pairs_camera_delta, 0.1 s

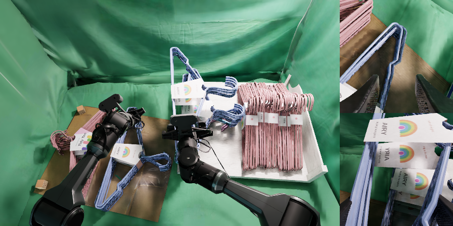R 55 27 772, 1 -53 85, 99 -8 -6, 78. L -155 21 827, -5 -8 100, 85 -53 0, 39. Camera 910, -8 -54 -84

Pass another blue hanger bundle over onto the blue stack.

R: position x=-35 y=+15 z=-15 rotation rx=+0.1 ry=+0.9 rz=-5.8 grip=-41 | L: position x=-7 y=-16 z=-16 rotation rx=+1.6 ry=+0.9 rz=-6.0 grip=+1
